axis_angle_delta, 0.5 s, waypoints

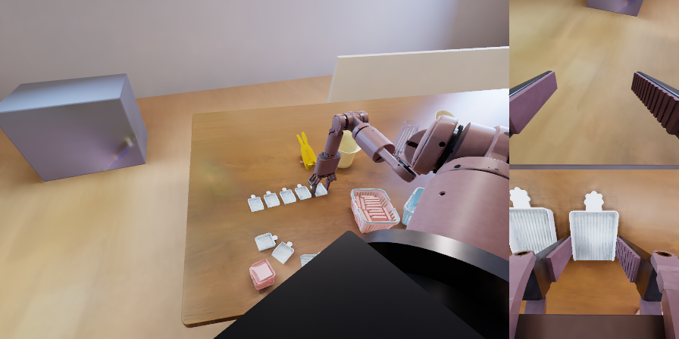R 458 -682 16, 5 -3 -100, -34 -94 1, 50. L 584 433 33, 75 -1 -67, -2 -100 -1, 81. Base. Head -37 41. Camera 48 -37 753, 60 -45 -66, -60 -80 0

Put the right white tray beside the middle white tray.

right position: 0.1 0.1 -0.2; rotation: 0.87 -0.49 -0.03 0.2; gripper: 6.2
left position: 0.0 0.0 0.0; rotation: 0.23 0.12 0.97 0.1
base: 0.0 0.0 0.0
head: 0.1 0.0
